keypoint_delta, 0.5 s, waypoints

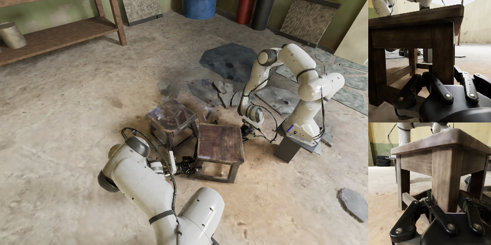R 326 1059 786, -74 -5 -67, -67 -2 74, 59. L 93 1053 608, 97 -7 22, 22 1 -97, 53. Camera 1214, 0 74 67, 100 0 0

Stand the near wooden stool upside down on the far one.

R497473499475482531529485471 L498476503489485538507486460
